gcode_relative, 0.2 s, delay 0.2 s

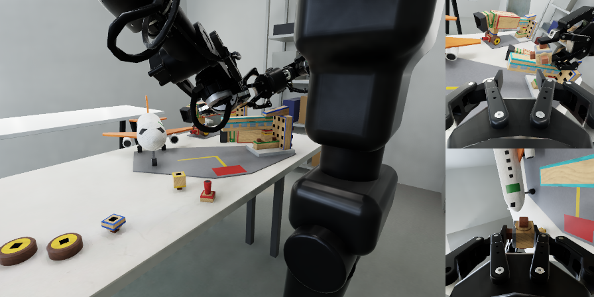R 351 -69 211, 47 78 -41, -36 -25 -90, 43. L 330 26 197, 56 -77 -30, -70 -63 34, 55. Camera -131 587 296, 62 -73 -29, -77 -64 0

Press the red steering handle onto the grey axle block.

T1 G91 G1 X-2.0 Y6.2 Z-0.2 A3.2 B3.8 C-1.3 S0.0
T2 G91 G1 X-8.3 Y22.7 Z-15.2 A1.5 B-2.2 C-0.1 S56.5
